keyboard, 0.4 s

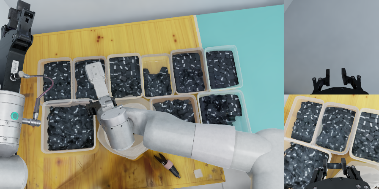R -136 894 249, -32 81 49, 91 12 40, 32. L -201 432 268, 4 -3 100, 69 -72 -5, 27. Camera 1020, 0 96 29, 100 0 0

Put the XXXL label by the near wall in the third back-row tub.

R> d33 r4 w47 i8 q5 x11
